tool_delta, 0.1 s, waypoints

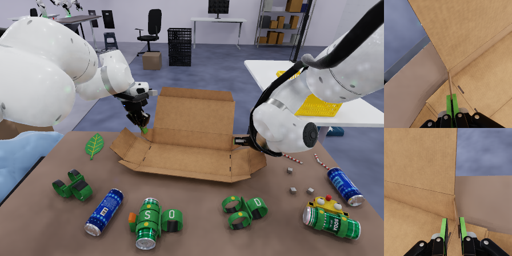R 200 523 714, -34 58 73, 94 23 26, 22. L -202 520 790, 27 96 -1, 80 -23 -55, 4. Camera 595, 1 54 84, 100 -1 0

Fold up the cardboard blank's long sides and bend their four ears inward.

R505489436505497523501 L500500501500500500497
